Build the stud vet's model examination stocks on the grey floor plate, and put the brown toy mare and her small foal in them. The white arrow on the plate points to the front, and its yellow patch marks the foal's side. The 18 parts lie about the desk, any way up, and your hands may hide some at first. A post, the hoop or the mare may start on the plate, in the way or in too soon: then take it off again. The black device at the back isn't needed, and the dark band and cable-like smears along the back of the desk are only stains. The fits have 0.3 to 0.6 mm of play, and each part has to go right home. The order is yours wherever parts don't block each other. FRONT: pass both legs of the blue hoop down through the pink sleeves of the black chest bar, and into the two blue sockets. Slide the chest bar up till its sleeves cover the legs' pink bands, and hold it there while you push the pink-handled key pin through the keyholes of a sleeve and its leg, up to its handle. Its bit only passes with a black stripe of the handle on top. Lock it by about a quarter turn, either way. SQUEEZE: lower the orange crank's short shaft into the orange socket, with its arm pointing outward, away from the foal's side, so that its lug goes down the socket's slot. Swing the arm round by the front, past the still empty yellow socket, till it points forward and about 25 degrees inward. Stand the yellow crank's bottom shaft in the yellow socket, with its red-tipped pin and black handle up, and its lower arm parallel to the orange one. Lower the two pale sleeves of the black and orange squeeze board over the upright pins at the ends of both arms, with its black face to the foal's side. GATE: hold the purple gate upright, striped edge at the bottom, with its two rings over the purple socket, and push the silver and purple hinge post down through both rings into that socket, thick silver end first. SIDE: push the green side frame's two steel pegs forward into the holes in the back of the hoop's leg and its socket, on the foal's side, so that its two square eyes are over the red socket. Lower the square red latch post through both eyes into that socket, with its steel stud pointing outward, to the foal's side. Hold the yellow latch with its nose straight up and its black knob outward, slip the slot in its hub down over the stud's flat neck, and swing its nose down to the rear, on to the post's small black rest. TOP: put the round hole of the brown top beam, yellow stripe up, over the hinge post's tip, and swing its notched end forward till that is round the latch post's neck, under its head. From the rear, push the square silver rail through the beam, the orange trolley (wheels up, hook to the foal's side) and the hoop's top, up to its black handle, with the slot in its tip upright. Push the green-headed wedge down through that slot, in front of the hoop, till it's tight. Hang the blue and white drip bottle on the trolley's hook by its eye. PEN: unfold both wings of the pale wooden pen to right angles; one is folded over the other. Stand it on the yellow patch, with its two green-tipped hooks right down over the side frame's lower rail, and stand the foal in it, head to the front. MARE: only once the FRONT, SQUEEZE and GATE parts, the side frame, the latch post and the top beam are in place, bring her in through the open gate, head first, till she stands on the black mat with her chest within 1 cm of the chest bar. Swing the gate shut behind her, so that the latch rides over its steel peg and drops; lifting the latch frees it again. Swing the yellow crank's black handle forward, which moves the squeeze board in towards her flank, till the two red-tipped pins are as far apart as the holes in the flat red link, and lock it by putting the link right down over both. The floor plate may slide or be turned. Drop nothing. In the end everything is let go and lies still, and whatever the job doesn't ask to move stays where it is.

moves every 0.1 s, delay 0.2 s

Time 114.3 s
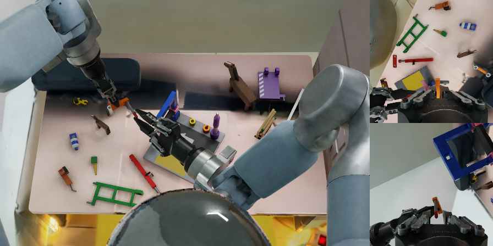C564 R470753380425508566476590463024e570669341 L460757385525596486451525584009e414641322

R497501504e508508497
R496502504e509509496
R498501507
R497501506
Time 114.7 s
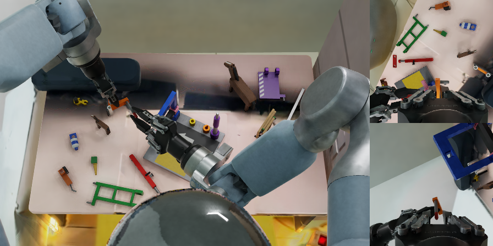C564 R468754381425508566476590463024e570671340 L460757385525596486451525584009e414641322

R498501505
R498501502
hold
R500501500500500500476
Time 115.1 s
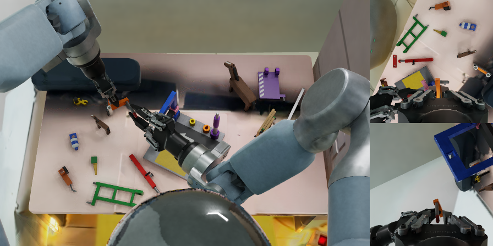C564 R467753382425507566476590463024e571671340 L460757385525596486451525584009e414641322

R500501501500500500476
R500501501500500500485
R500500501500501500494
R501501501500501500494
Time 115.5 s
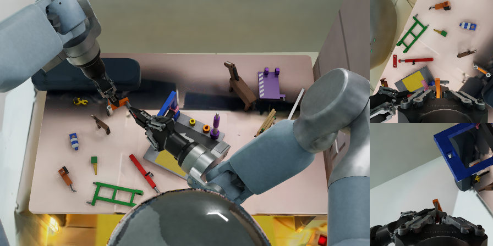C564 R467754382425507566476590463007e571672340 L460756386525596486451525584009e414641322

R501501501500500501494
hold
hold
hold
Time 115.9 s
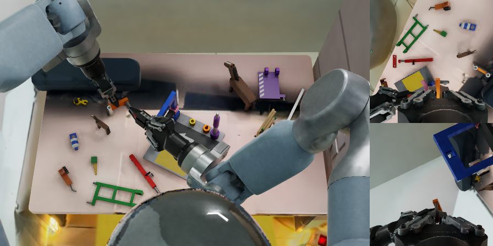C564 R467754382425507566476590463007e570672340 L460757386525596486451525584009e414640322

hold
Le510490502
Le522480504
Le529477505
Le531479504
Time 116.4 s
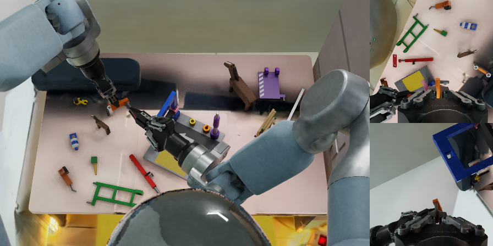C564 R467754382425507566475589463007e571672340 L460757385526596486451525584009e418637322

Le532482504
Le534485503
Le535488503
hold
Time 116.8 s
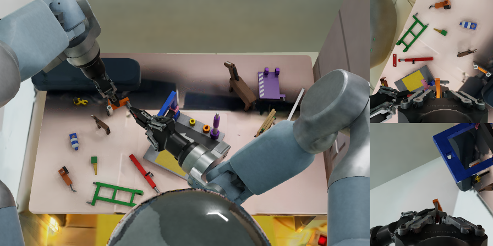C564 R467754382425507566475590463007e571672340 L460757386526596486451525584009e429630324

hold
hold
hold
L500500499500500500514
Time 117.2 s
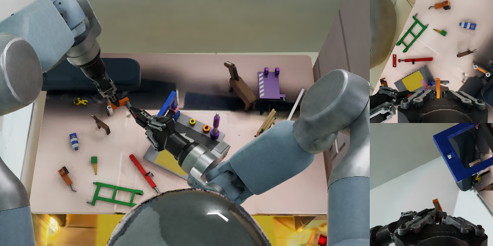C564 R467754382425507566475589463007e571672340 L460757386525596486451525584009e435628325

L500500499500500500505
hold
hold
hold
hold
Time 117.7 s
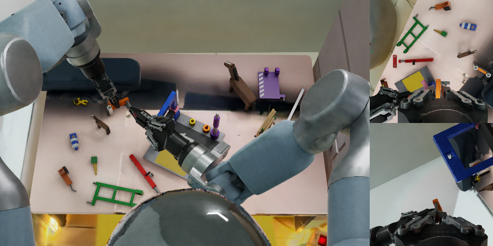C564 R467754382425507566475590463007e571672340 L460757385525596486451525584014e434627324

hold
L498489503504498493500
L496477505507496485500
L495471504505490487500
L501472501502487492500e463484482
R509497502494498494494 L508476498498485497500e475486485
